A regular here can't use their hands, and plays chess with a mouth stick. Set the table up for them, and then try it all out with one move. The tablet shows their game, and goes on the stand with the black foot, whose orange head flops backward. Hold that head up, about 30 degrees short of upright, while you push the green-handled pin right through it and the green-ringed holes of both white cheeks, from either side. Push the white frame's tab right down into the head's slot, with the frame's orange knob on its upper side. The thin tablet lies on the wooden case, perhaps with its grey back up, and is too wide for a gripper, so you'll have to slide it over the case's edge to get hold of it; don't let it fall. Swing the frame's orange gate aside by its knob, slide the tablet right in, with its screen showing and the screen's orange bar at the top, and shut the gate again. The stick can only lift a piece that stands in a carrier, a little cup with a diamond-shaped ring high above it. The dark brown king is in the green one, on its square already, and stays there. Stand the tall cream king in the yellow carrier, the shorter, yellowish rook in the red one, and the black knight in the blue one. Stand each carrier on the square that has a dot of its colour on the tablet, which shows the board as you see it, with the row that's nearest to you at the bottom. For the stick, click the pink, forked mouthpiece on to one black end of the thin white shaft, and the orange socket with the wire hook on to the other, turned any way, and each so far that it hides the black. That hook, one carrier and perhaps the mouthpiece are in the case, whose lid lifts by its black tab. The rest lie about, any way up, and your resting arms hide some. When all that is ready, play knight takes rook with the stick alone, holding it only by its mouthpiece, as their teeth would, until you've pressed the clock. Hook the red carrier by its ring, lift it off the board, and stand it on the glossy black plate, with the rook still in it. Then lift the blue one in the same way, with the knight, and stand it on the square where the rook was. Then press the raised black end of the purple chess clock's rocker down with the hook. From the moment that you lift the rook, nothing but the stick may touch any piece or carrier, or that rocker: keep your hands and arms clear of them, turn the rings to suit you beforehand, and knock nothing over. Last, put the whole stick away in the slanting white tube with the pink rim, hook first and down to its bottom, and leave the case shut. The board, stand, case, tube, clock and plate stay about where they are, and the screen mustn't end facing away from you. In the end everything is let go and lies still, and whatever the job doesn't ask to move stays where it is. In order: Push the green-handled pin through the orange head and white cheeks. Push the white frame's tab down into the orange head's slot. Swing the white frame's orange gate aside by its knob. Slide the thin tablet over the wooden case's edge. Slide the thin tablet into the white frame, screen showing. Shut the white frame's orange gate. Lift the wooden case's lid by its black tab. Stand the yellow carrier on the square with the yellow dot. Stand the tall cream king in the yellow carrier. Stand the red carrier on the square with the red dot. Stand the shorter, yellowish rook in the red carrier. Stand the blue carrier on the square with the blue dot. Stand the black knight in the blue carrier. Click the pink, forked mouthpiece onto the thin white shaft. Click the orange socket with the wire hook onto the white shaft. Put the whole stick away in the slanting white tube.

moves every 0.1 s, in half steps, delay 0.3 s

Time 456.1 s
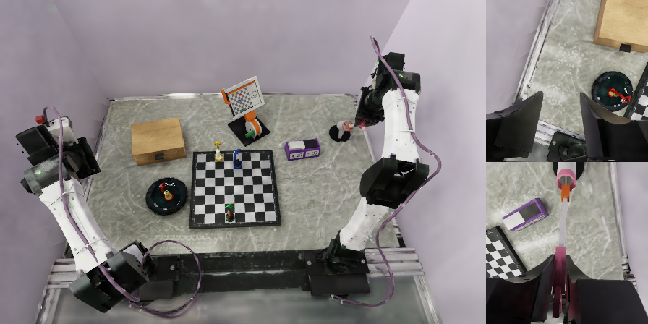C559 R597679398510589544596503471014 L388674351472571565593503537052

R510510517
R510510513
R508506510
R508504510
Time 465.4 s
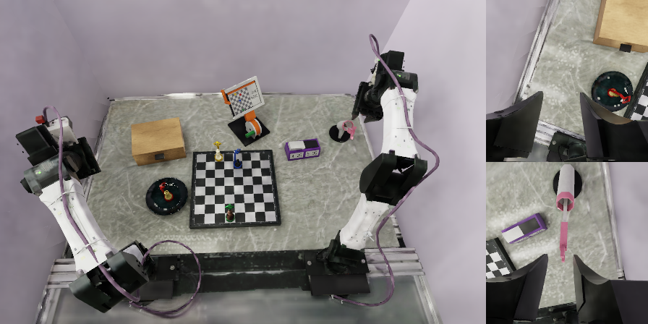C559 R600680406512586550596502474036 L388674351472571565593503537052

done
